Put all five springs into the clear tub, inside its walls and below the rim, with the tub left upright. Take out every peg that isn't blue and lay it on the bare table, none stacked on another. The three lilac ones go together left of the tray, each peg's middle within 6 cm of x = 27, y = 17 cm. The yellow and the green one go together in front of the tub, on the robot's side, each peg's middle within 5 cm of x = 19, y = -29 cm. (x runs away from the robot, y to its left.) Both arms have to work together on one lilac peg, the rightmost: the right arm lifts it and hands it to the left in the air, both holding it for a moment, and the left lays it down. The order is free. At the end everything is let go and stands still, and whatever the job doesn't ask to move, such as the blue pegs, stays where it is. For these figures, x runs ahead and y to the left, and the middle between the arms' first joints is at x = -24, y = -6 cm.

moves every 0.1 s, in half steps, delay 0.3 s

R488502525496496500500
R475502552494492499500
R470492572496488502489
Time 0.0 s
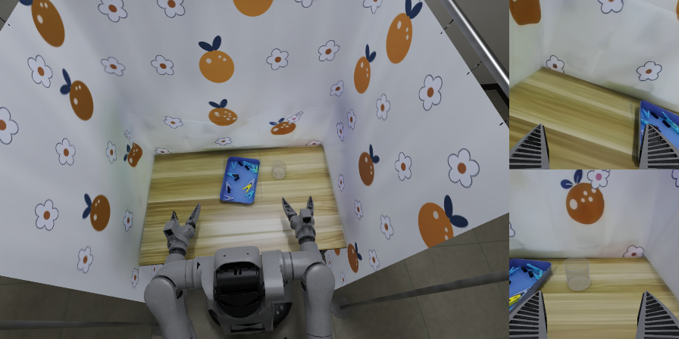C562 R544808378495538592600501505119e534765217 L415811366495540592594470518119e440763206

R465490577496488502489
R465488575496488502494
R465486575496488502493
R469488576496488500492
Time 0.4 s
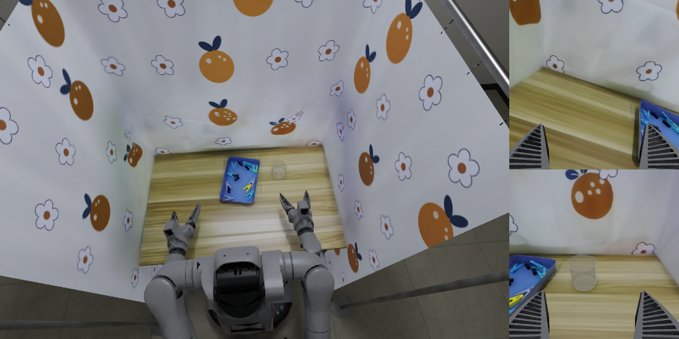C562 R540810387490543590599502510110e537781229 L415811366495540592594470518119e440763206

R469490578496488500500
R482490551500492500500
R480490550500492502493e523526582
R473500558496490502493
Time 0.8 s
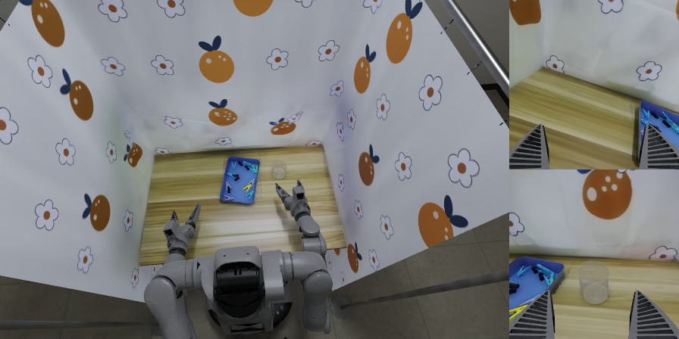C562 R534810400483547586598503518099e541799253 L415811366495540592594470518119e440763206

R476496572496488500500
R482492547498492500500
R474494544496492500491
R461504553490488497491
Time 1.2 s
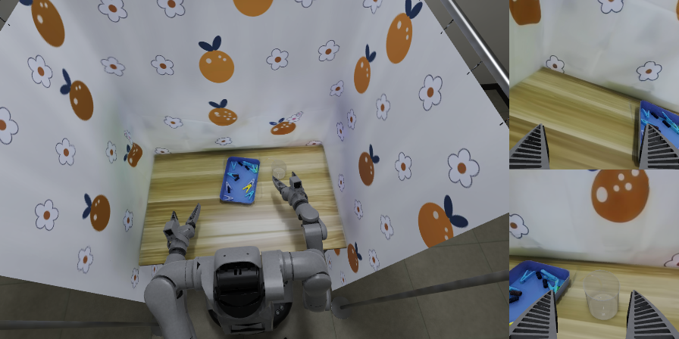C562 R529810411477549584597505524092e546805272 L415811366495540592594470518119e440763206

R468506566489488493495e609476628
R464510567485488489490e608458648
R456510566481486484490e589446658
R462508563481488482500e561442650
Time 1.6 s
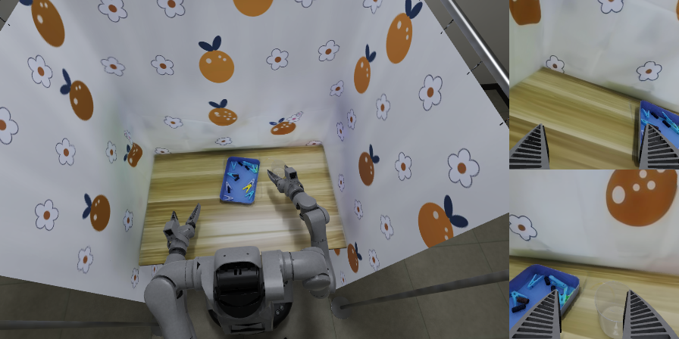C562 R521811419470552580595507531082e554805288 L415811366495540592594470518119e440763206

R463506555482488480493e540434646
R458504545482488478493
R475494532489494485500
R472494524487494485494e513438585
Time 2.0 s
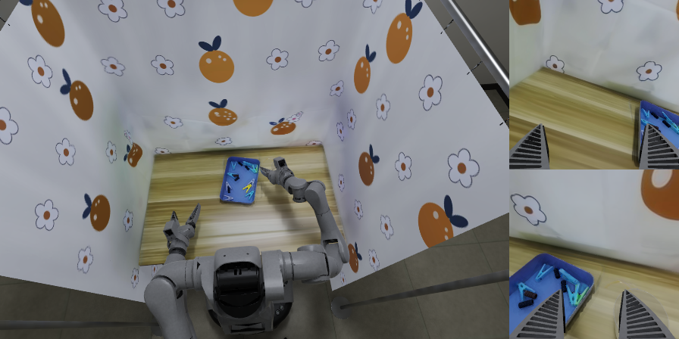C562 R510816427467566568591505540070e567797313 L415811366495540592594470518119e440763206

R449516504479490482494e549392603
R461506515480492478491
R472490526482494476495e520342620
R464484523482494476492e474354614
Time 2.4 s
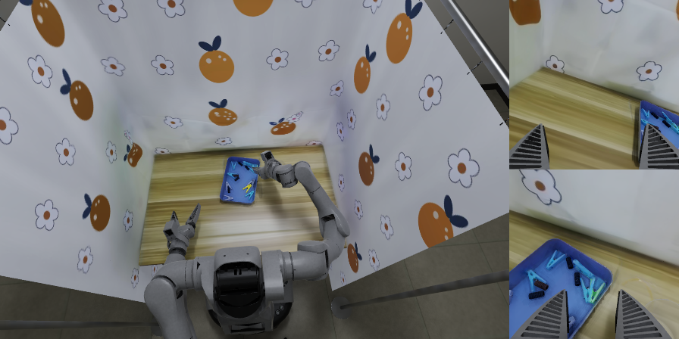C562 R498822427469578554588501548060e569785333 L415811366495540592594470518119e440763206

R450482518480492478495e433374603
R438478517482490480485
R432492500477488482488
R433512486475486482495
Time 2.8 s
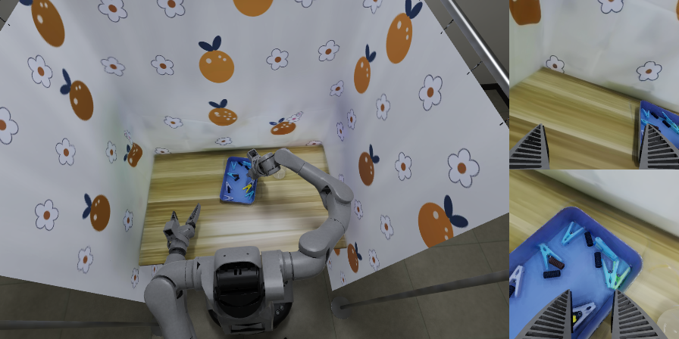C562 R490830424481592535584497555049e569762353 L415811366495540592594470518119e440763206

R439516483479486484500e369442531
R451512484483490488500e396448517
R470504503493494493500
R480512502496496496500
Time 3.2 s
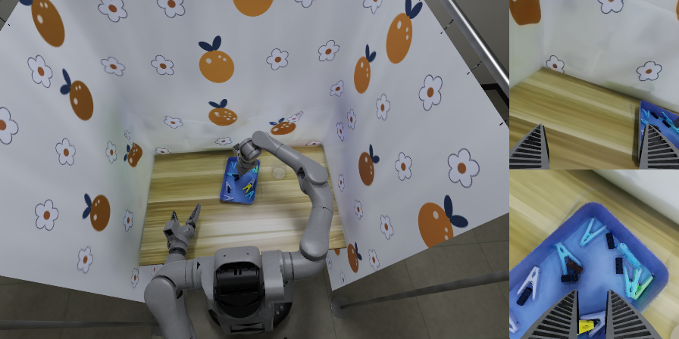C562 R479832422491598517579496561035e547749364 L415811366495540592594470518119e440763206

R486522497496498496500
R490522495496498498500e472486500
R493520493496498498500e482480500
R491504507
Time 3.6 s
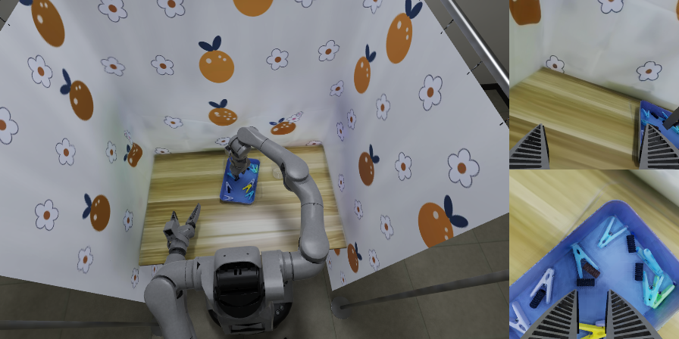C562 R473835422495599511576497564035e532744366 L415811366495540592594470518119e440763206

R491502507500498500500
R498508504
R498508500498498498500e482482498
R498510498e480480498
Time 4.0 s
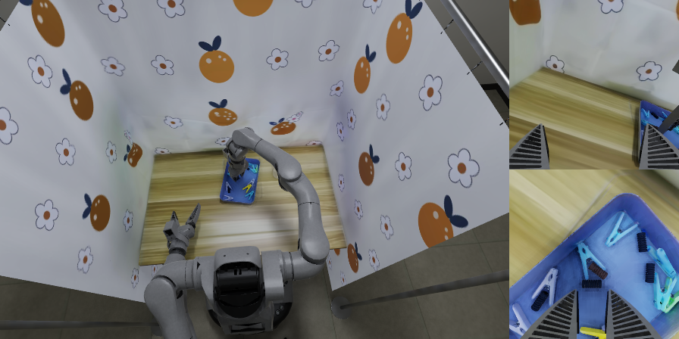C562 R471839420496600509576497565035e528742366 L415811366495540592594470518119e440763206

R487496507
R494498501e486490499
Re488490499
R498496502e488492499
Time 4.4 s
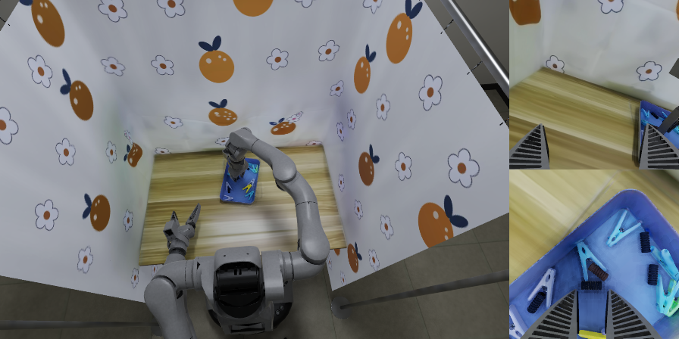C562 R472841420497600507575497566035e526741365 L415811366495540592594470518119e440763206

R498498502e486494499
Re486494499
Re488494499
Re488494499
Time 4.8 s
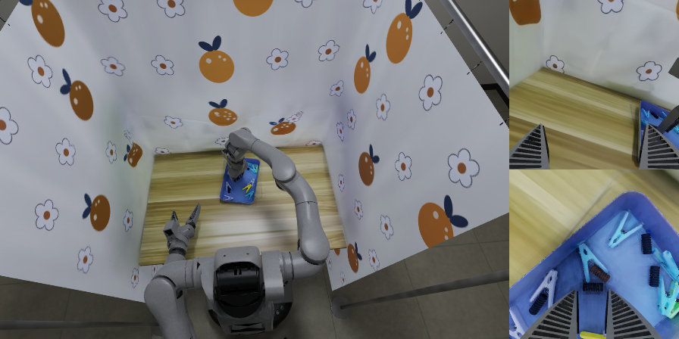C562 R471841420497600508575497566035e526740365 L415811366495540592594470518119e440763206

Re488496497
Re488496497
Re488496497
R498502500498502500500e486498497
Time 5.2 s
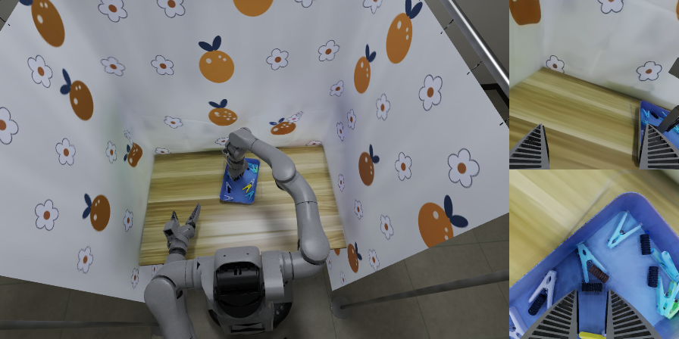C562 R471841421497600508575497566035e525740365 L415811366495540592594470518119e440763206

R498504500e486496497
R500504502500504498500
R498506500500506500500
R500510500
R502514498
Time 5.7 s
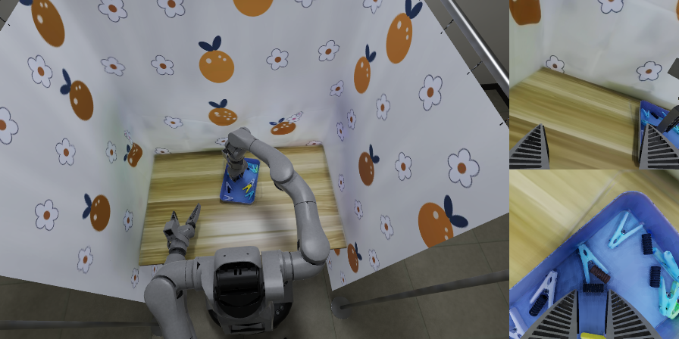C562 R470841420497600507576498565035e524740365 L415811366495540592594470518119e440763206

R500514498e498490502
R502516500e498488502
R493502507
R496504506
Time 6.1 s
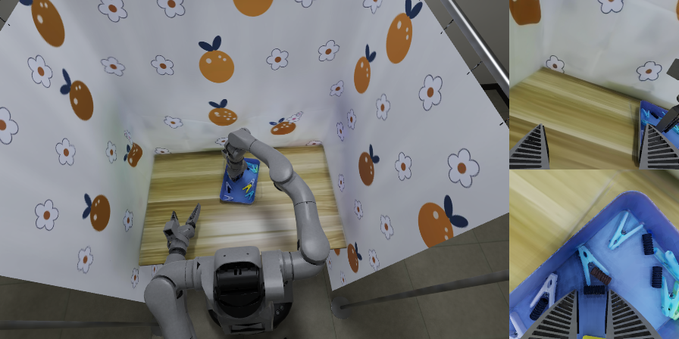C562 R471843420497600507577498564035e524740365 L415811366495540592594470518119e440763206

R500508502
R502508502
R504508500
R504506500e498492500
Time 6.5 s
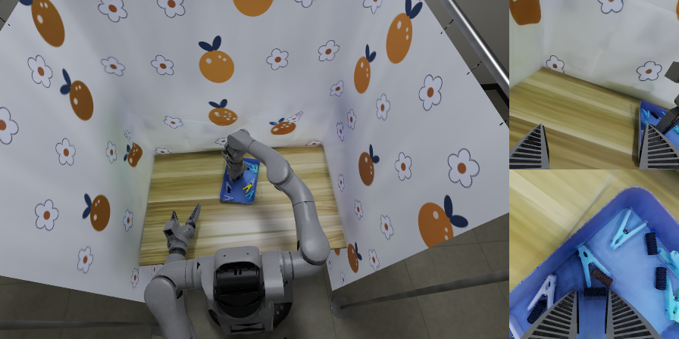C562 R470844421497600507577498564035e524739365 L415811366495540592594470518119e440763206

R504504500500502498488e500492502
R496496502500500500488
R498498504500500500493
hold
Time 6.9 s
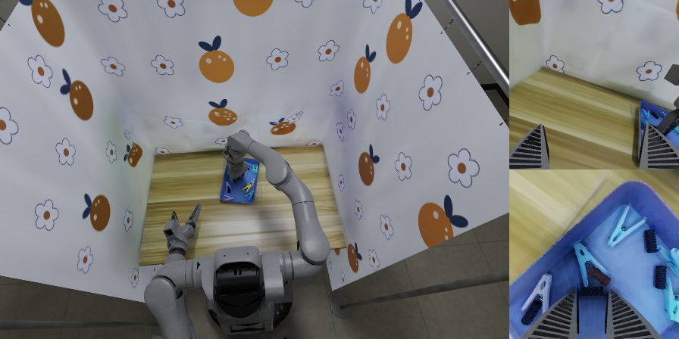C562 R471846420498600507577498564032e523739365 L415811366495540592594470518119e440763206

hold
R502502496
R502498496500500500506
R504494498
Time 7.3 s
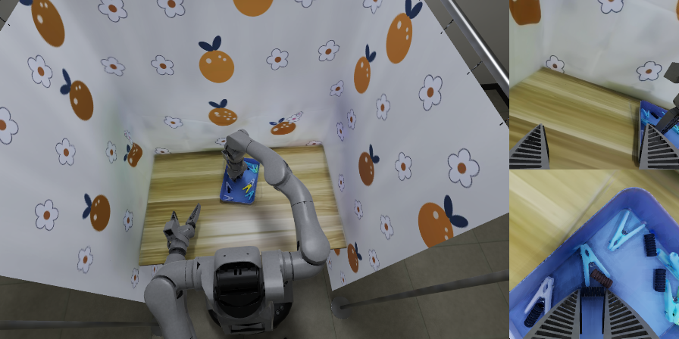C562 R470845421497600507577497564027e523738365 L415811366495540592594470518119e440763206

R506484501
R506476499
R504466500
R502458502
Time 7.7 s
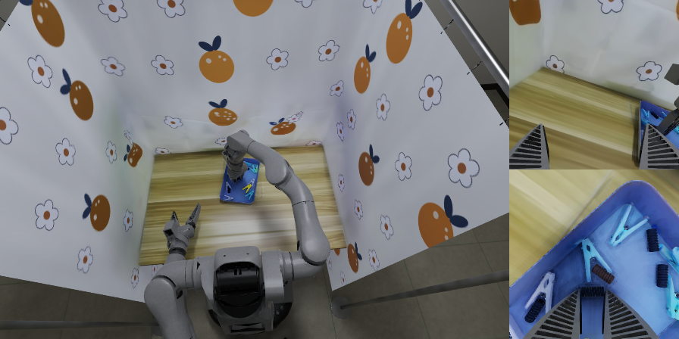C562 R471845420498600507577497564027e524737365 L415811366495540592594470518119e440763206

R500448504e511452507
R502442502e510448505
R497458508
R499482506
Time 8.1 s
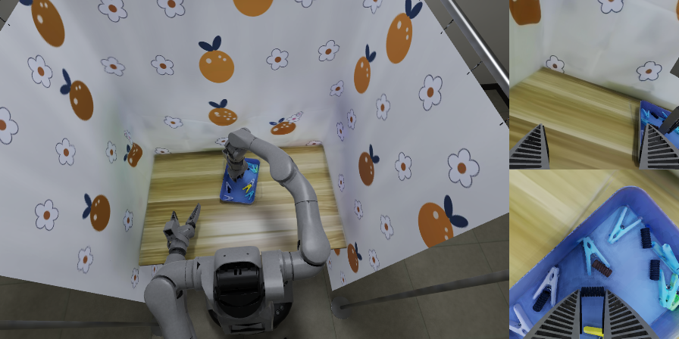C562 R472839419498600506577498563027e528733367 L415811366495540592594470518119e440763206

R502496502
hold
hold
hold
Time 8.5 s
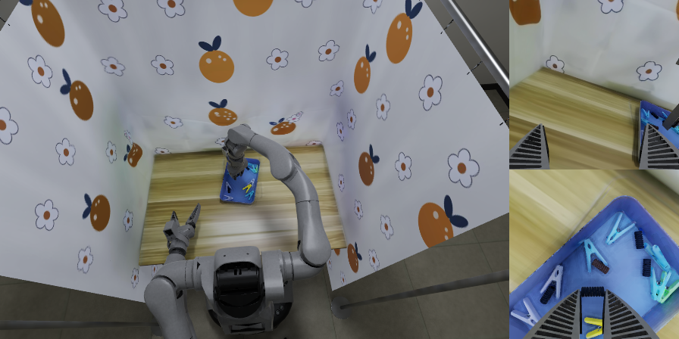C562 R471833419498600507577497564027e529727367 L415811366495540592594470518119e440763206

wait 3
R522494506500490500500
R545490512500480498500
R563486515498472498500
R567484516496470498500
R551486510498478498500e532460501
R553488511498476498500e536452499
R556480521500470500500
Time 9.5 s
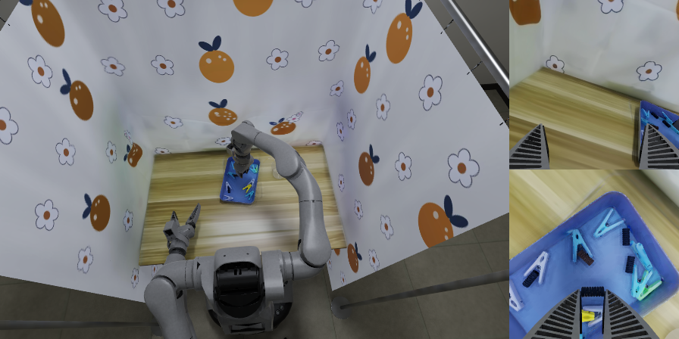C562 R480831422498600506566497575027e534724368 L415811366495540592594470518119e440763206

R549482516500476500500
R551484514500474500500
R561484517500470498500
R551486514500476498500
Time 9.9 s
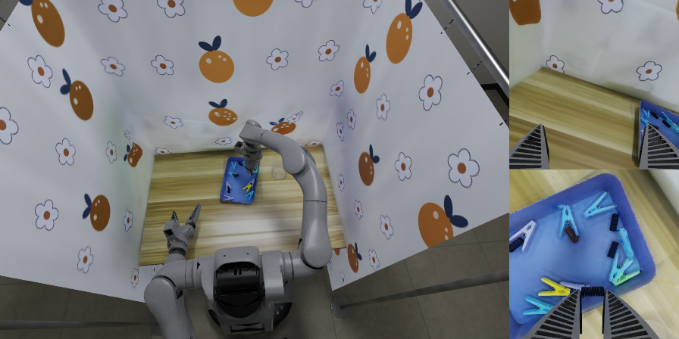C562 R492829424499600505552497585027e541717368 L415811366495540592594470518119e440763206

R551486514498474500500
R561486515498468500500
R551486514498474500500
R549486512498476500500
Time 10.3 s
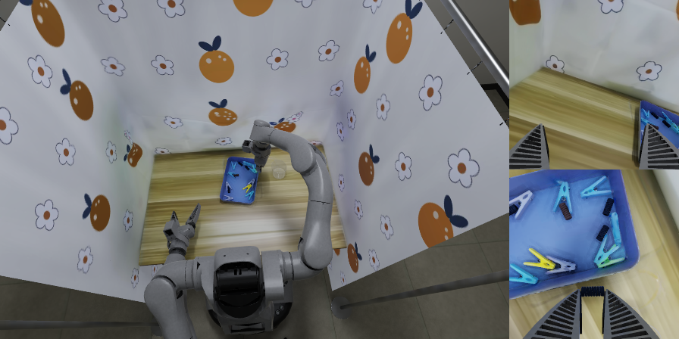C562 R503826427499600504535497593027e549711367 L415811366495540592594470518119e440763206

R563486515498470500500
R553488513498474500500
R547508512498476500500
R551526512498476500500e535526495
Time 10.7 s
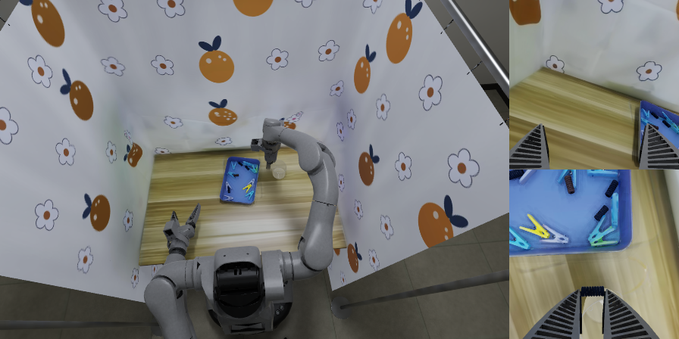C562 R515824430499600502517498599027e555708365 L415811366495540592594470518119e440763206

R542526508498482500500e528526496
R516536497498494500500
R504542496
R503544494
